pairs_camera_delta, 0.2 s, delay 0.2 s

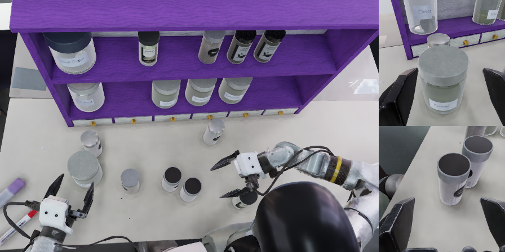R 74 138 788, -86 42 29, -31 -88 35, 64. L -252 128 727, 20 -79 58, 96 26 3, 64. Camera 859, 13 -40 -91

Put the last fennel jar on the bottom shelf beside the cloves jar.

R: position x=-11 y=-2 z=+4 rotation rx=+0.3 ry=+2.5 rz=+2.0 grip=+1 | L: position x=-12 y=+19 z=+19 rotation rx=-0.8 ry=+0.7 rz=+1.3 grip=-1
